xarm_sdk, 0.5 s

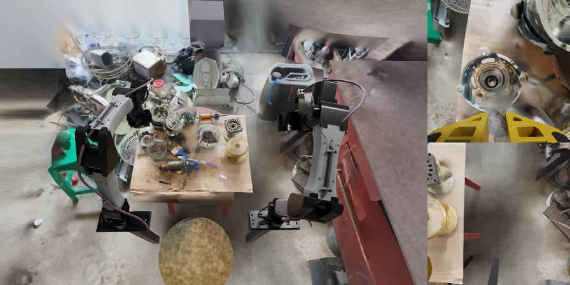R 273 -350 322, 48 1 -88, 1 -100 -1, 94. L 399 258 128, 16 5 -99, 20 -98 -2, 10. Camera -184 -35 988, 50 -3 -87, -1 -100 2
right.set_servo_cartesian([272.5, -349.8, 322.3, -179.4, -28.9, 0.4])
right.set_gripper_position(849)
left.set_servo_cartesian([399.0, 258.5, 128.3, -178.9, -9.4, 11.5])
left.set_gripper_position(87)

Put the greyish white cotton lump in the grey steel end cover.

right.set_servo_cartesian([272.5, -349.7, 322.4, -179.3, -29.0, 0.3])
right.set_gripper_position(850)
left.set_servo_cartesian([399.6, 268.7, 128.9, -180.8, -9.3, 10.0])
left.set_gripper_position(58)
